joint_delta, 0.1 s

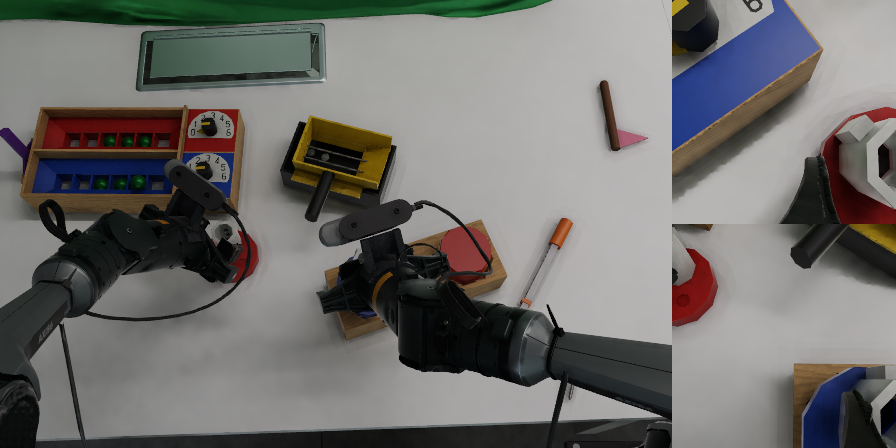R joints 60 91 -57 -41 38 75, 244 -5 129, 54 22 -81, 30 -95 -5, 32. L joints -7 91 -41 -43 23 68, 317 189 55, 37 -32 -87, -64 -77 1, 55. Camera -13 15 858, 39 2 -92, -4 -100 -4

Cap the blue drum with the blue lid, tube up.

R490529449564544428487 L493502498498493504501
